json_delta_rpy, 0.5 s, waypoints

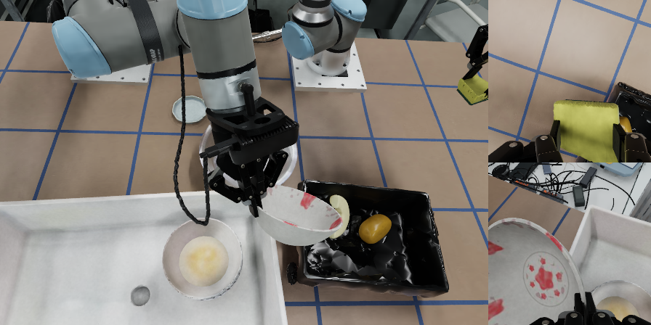R 684 66 335, 50 23 -83, 45 -89 2, 6. L 436 507 366, -1 0 -100, 94 35 -1, 47. Camera 870 18 798, -50 6 -86, 1 100 6

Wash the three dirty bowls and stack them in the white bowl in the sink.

{"right": {"position": {"x": 20.6, "y": -94.2, "z": -79.5}, "rotation": {"roll": 7.1, "pitch": 19.1, "yaw": -8.1}, "grip": 0.00}, "left": {"position": {"x": -0.1, "y": 0.1, "z": 0.1}, "grip": 0.08}}
